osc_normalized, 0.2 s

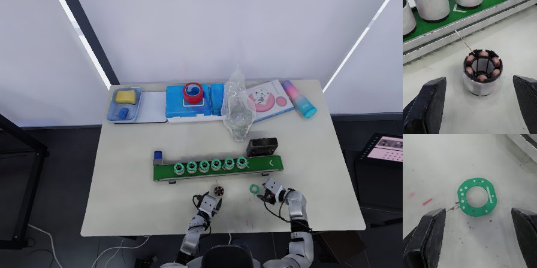R 314 -196 38, 39 60 -70, 83 -56 -1, 53. L 283 14 61, 79 -44 -43, -48 -87 0, 54. Camera 51 51 1084, 46 1 -89, 0 -100 -2

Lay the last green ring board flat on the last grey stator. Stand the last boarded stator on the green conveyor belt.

[0.000, 0.000, 0.000, 0.000, 0.000, 0.000, -0.36, 0.000, 0.000, 0.000, 0.000, 0.000, 0.000, -0.34]
